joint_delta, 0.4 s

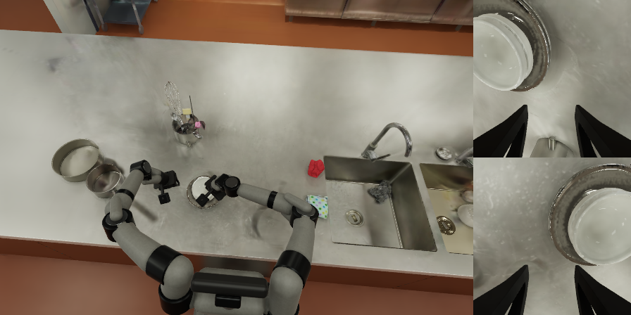R joints -64 15 -73 -95 -22 19 -73, 435 98 178, 7 10 -99, 64 76 12, 41. L joints -64 54 -68 -64 -68 -57 -2, 474 305 166, 20 -32 -93, -15 93 -35, 42. Camera -93 -19 1336, 53 3 -84, 6 -100 1

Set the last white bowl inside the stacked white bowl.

R493512500489505502495501 L499494503506497494499501
